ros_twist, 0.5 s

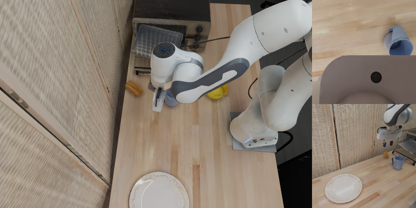R 419 -41 236, 0 2 -100, -16 -99 -2, 51. Camera 412 447 1127, 3 -45 -89, -100 -7 0

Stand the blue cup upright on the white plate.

twist: {linear: {x: -0.081, y: -0.207, z: -0.114}, angular: {x: -0.02, y: 0.02, z: -0.02}}
gripper: {position: 0.050}
